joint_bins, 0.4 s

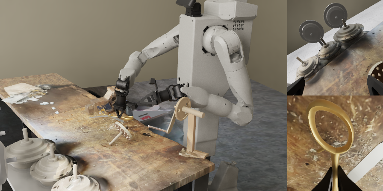R joints -47 -41 73 103 41 -7 86, 507 -116 44, 9 -9 -99, 62 78 -1, 8. L joints -21 5 2 -136 -28 30 20, 490 219 253, 98 -8 -18, -16 -87 -47, 89. Camera 1035 1682 861, -34 -88 -34, -93 36 0

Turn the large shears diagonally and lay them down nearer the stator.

115 123 148 135 127 167 113 0 128 128 128 128 128 128 128 253
